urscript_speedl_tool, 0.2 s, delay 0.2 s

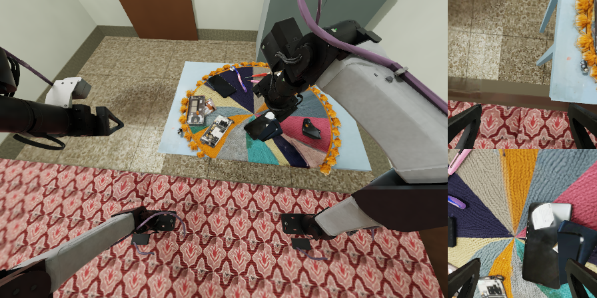R 150 356 304, 3 93 38, 63 27 -72, 85. L -345 296 191, 2 90 44, 100 -2 1, 86. Camera 459, -2 93 36, 100 2 0

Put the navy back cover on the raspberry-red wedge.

speedl(in_tool([0.018, 0.072, -0.021, -0.12, -0.16, 0.30]), a=5) # right
rq_move(14) # right
speedl(in_tool([0.000, 0.000, 0.000, 0.00, 0.00, 0.00]), a=5) # left
rq_move(10) # left
